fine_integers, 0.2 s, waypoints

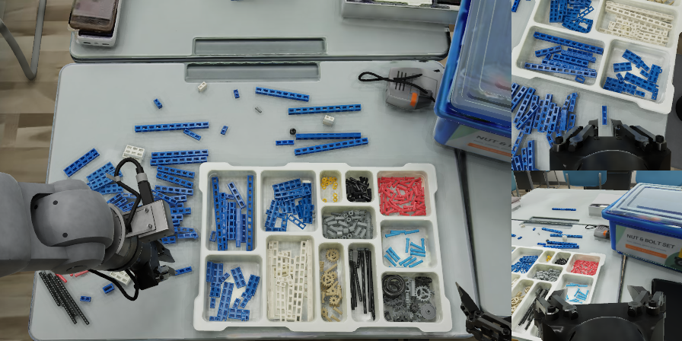R 302 -317 138, 79 22 -56, 26 -97 -2, 88. L 344 129 37, 7 -27 -96, -97 -26 0, 17. Camera 111 2 997, 38 0 -93, 0 -100 0
30204,-31651,13767,-26399,-3312,-13895,8780,34369,12948,3727,23420,-17955,3370,1682

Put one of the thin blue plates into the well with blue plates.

30204,-31651,13767,-26399,-3312,-13895,8780,34273,12512,2244,23384,-17942,3365,1754
